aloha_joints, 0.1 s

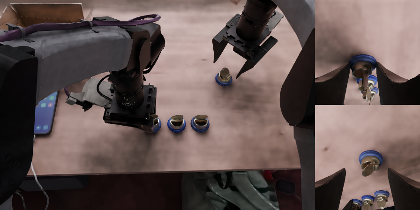R joints 4 147 140 -79 -1 46, 481 -166 43, 7 2 -100, -66 -75 -6, 66. L joints -26 118 83 -57 0 -111, 332 32 15, -2 1 -100, 100 -9 -2, 42. Camera 58 5 544, 52 1 -86, 2 -100 0
[-0.449, 2.059, 1.451, -0.990, 0.000, -1.934, 0.48, 0.070, 2.572, 2.442, -1.373, -0.012, 0.801, 0.76]

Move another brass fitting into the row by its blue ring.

[-0.449, 2.059, 1.451, -0.989, 0.000, -1.934, 0.39, 0.081, 2.578, 2.468, -1.381, -0.010, 0.812, 0.76]
